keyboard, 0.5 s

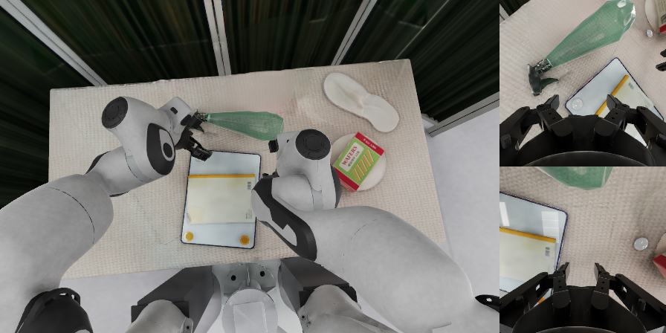R 96 911 117, -8 99 -9, 98 10 17, 46. L -149 891 223, 36 93 3, 67 -24 -70, 85. Camera 985, 0 98 17, 100 0 0

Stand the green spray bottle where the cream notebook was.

R> d42 r1 w22 k2 q10 l3 L> d4 r8 w34 i7 e18 l6 x1
